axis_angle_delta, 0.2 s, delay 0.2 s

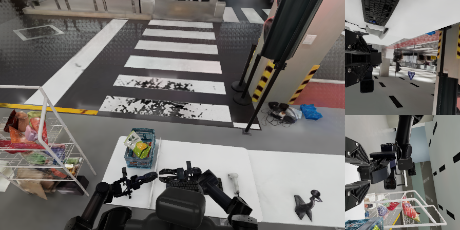R 387 120 237, -10 99 0, 99 10 -12, 28. L 389 161 236, 44 -90 -3, 11 2 99, 15. Camera -101 31 1332, 69 3 -72, 6 -100 2

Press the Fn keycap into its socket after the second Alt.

right position: -0.1 0.8 -0.2; rotation: -0.19 -0.96 0.19 0.2; gripper: 2.9
left position: -0.1 -0.2 -0.3; rotation: -0.01 0.99 -0.13 0.9; gripper: 0.0
